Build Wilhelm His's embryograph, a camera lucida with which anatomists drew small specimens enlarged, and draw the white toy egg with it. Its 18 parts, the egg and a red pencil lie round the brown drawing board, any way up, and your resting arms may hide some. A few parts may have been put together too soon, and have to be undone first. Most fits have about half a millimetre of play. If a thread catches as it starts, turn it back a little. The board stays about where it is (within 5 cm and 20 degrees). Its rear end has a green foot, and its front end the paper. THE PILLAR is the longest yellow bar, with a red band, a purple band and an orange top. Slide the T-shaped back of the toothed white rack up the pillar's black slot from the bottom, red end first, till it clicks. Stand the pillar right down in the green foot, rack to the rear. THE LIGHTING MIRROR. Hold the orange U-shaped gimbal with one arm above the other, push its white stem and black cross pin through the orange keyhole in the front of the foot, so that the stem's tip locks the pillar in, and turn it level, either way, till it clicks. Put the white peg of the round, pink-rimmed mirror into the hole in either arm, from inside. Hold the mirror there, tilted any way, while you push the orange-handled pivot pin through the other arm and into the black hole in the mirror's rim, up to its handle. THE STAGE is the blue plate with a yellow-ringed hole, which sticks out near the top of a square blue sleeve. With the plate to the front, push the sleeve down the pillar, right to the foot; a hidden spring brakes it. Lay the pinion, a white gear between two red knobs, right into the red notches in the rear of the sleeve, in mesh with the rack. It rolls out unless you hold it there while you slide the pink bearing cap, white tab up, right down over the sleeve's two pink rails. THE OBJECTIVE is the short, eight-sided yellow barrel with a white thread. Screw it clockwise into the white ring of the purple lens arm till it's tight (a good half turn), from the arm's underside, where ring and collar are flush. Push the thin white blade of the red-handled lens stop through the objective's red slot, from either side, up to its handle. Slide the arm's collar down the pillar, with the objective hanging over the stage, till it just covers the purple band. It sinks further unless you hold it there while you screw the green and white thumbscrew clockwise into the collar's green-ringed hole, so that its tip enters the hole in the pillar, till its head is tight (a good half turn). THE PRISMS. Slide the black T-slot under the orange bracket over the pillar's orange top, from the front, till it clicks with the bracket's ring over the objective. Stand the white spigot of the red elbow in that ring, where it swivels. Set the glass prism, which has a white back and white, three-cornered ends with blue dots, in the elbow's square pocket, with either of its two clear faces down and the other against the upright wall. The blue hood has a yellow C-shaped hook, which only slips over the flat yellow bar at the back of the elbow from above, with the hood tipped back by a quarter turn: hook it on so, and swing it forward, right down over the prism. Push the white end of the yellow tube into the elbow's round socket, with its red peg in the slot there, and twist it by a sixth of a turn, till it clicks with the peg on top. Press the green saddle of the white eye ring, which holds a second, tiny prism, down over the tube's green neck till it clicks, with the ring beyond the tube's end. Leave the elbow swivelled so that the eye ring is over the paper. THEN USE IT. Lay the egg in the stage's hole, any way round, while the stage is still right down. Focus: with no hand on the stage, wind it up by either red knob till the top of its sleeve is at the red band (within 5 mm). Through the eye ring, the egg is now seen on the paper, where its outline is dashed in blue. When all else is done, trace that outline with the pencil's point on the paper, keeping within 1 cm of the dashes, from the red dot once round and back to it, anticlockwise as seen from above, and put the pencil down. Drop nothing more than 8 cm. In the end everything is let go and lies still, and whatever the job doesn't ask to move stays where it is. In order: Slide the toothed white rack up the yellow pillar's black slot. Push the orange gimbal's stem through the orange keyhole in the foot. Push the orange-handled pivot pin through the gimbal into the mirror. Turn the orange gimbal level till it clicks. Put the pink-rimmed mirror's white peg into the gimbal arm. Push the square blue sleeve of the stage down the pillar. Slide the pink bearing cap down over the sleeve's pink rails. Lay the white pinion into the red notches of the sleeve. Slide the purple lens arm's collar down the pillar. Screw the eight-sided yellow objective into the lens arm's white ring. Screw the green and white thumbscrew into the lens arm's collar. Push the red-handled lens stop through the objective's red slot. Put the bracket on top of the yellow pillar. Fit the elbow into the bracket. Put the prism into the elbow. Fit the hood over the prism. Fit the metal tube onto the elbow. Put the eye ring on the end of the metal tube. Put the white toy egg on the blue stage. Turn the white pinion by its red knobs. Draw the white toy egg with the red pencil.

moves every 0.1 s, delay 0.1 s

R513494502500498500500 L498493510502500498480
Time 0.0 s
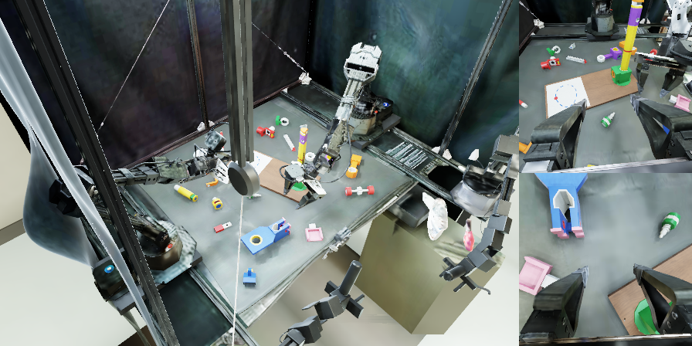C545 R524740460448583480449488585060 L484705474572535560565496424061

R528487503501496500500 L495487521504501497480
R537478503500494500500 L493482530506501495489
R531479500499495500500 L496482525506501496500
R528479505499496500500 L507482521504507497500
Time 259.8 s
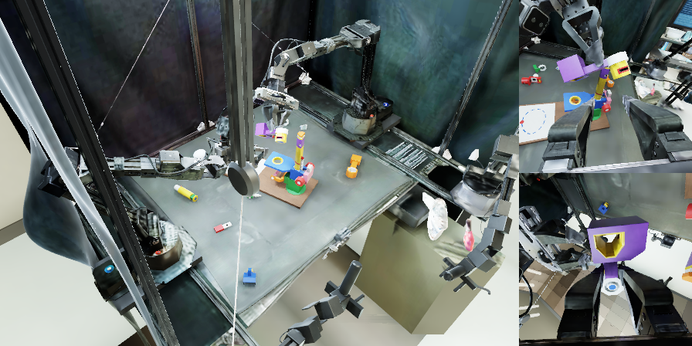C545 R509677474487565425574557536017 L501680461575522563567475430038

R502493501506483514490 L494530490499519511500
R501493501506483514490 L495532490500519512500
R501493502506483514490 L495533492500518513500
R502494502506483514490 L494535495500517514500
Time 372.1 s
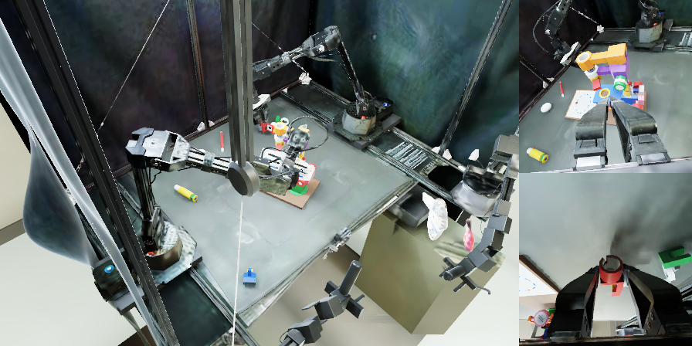C545 R502742566522596481561502579029 L520685463514534593593526476000

R485450506487509516490
R485453504486510518490
R488454502485509517490
R490454501486508517490
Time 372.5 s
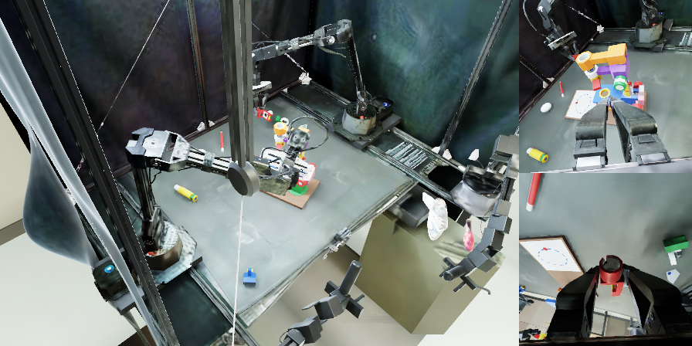C545 R498725567502594465566525571029 L520685463514534593593526476000

R491453500486508517490
R492453493486506518490
R493454487486503518490
R494455476485500518490
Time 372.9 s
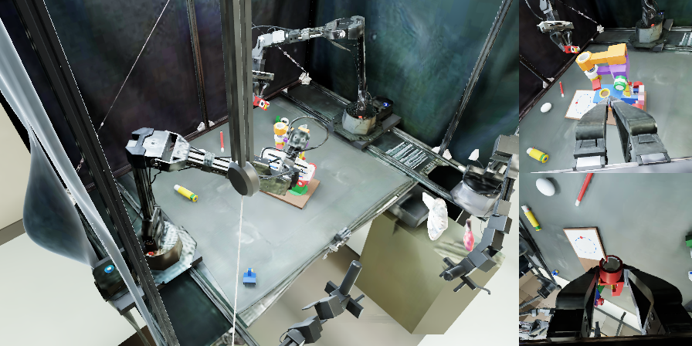C545 R494710565481585450563550560029 L520685463514534593593526476000

R495456470485499518490
R497458463485497517490
R499460459484496517490
R503463451484493516490
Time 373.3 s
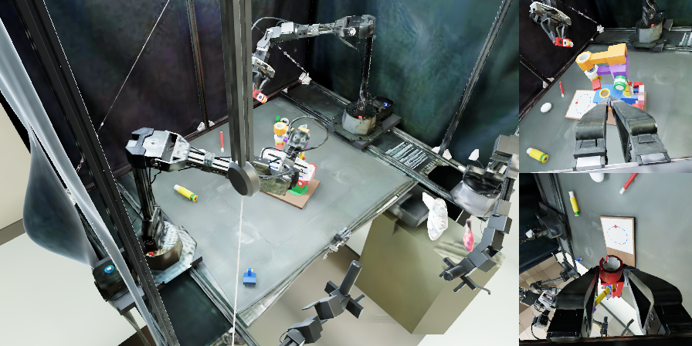C545 R493695555466569436548571551029 L520685463514534593593526476000

R505464447484492515490
R507470450485493513490
R507476456487494510490
R508479461488494509490
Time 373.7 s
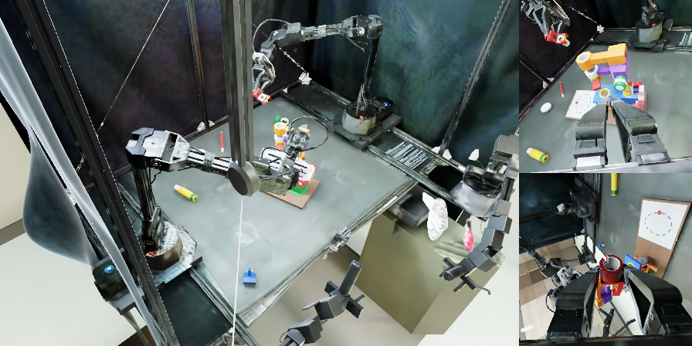C545 R495683537462550422530586541029 L520685463514534593593526476000

R505486475492496506490
R506488475492496505490
R509486470491496505490
R512484463489494507490
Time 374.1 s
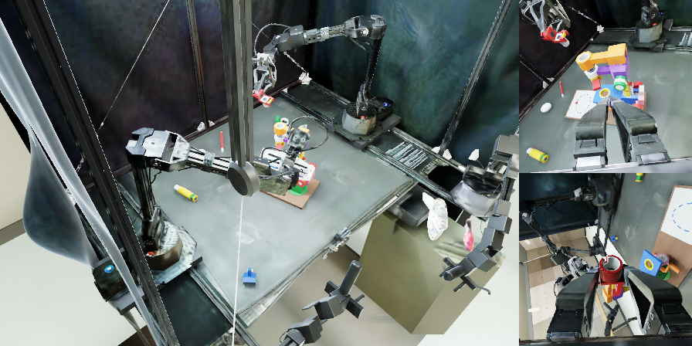C545 R497678527464539415521592533029 L520685463514534593593526476000

R509488473492496505490
R509488475492497504490
R511485472490497505490
R515483465488495506490
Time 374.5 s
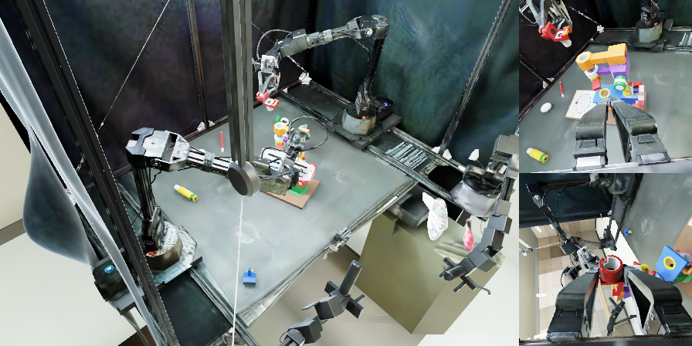C545 R501674517466528410513596525029 L520685463514534593593526476000

R517483466488495506490
R516484471488497505490
R513486478490498504490
R510487482491499504490
